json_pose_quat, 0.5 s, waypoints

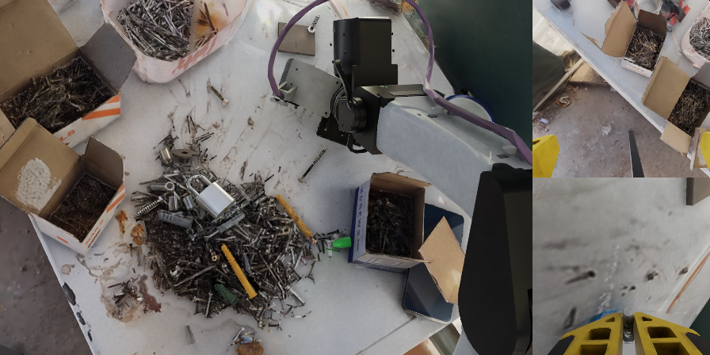R 444 -155 25, 56 -8 -83, 83 1 56, 6. L 275 356 328, 51 2 -86, 2 -100 -1, 94. Camera -3 -7 718, 39 -9 -92, 27 -94 21
{"right": {"position": [0.444, -0.155, 0.025], "rotation": [0.234, 0.681, 0.671, 0.179], "gripper": 0.006}, "left": {"position": [0.275, 0.356, 0.328], "rotation": [0.006, -0.964, -0.008, -0.265], "gripper": 0.094}}

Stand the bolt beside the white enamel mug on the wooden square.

{"right": {"position": [0.475, -0.092, 0.072], "rotation": [0.147, 0.789, 0.413, 0.431], "gripper": 0.001}}
